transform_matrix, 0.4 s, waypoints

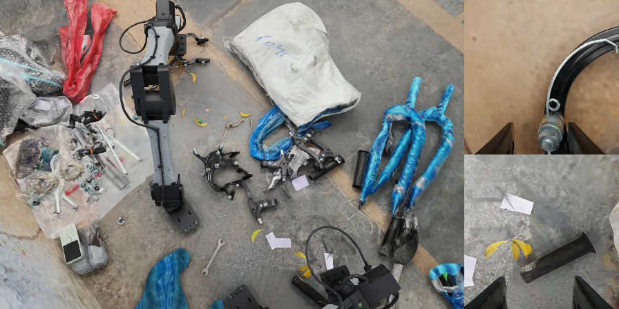R 230 -240 160, 17 -3 -98, -27 -96 -2, 47. L 299 662 37, 17 30 -94, 81 -59 -5, 39. Camera 67 -7 1068, 16 22 -96, 81 -59 0
right matrix: 0.947 -0.271 0.175 0.230 -0.269 -0.963 -0.031 -0.240 0.177 -0.017 -0.984 0.160; gripper: 0.047
left matrix: 0.567 0.806 0.166 0.299 0.749 -0.589 0.304 0.662 0.343 -0.048 -0.938 0.037; gripper: 0.039

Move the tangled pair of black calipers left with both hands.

right matrix: 0.982 0.011 0.189 0.217 -0.011 -0.993 0.118 -0.189 0.189 -0.118 -0.975 0.157; gripper: 0.048
left matrix: 0.448 0.876 0.177 0.297 0.845 -0.480 0.237 0.635 0.293 0.044 -0.955 0.122; gripper: 0.040
